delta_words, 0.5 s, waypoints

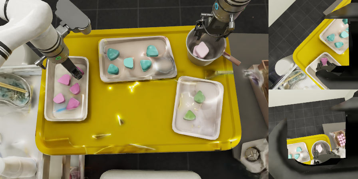R 166 595 314, -1 99 10, 100 2 -9, 44. L -224 682 249, 0 100 0, 72 0 -70, 28. Camera 700, -6 96 27, 100 6 0

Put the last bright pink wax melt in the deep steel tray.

R right 0 tipaway 0 close 1 L right 2 up 34 away 1 tipaway 0 open 9
